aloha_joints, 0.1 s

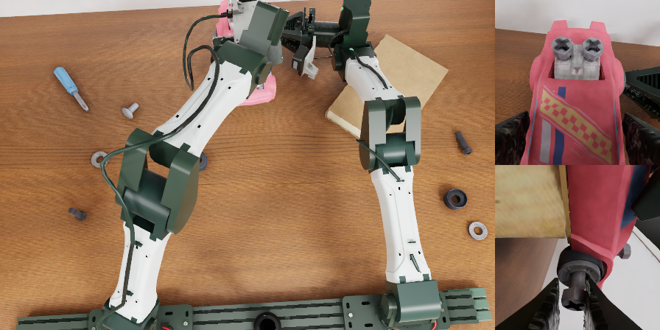R joints 2 172 139 25 -79 -95, 618 -53 93, 15 99 -3, 3 2 100, 26. L joints -30 132 112 -31 -24 -27, 549 16 145, 72 7 -69, 11 -99 1, 86. Camera 16 28 886, 33 -1 -94, -5 -100 -1
[-0.520, 2.296, 1.959, -0.541, -0.428, -0.470, 0.93, 0.041, 2.994, 2.428, 0.436, -1.374, -1.655, 0.28]

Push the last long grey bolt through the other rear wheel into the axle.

[-0.521, 2.306, 1.961, -0.554, -0.424, -0.466, 0.79, 0.041, 2.987, 2.431, 0.441, -1.378, -1.654, 0.27]
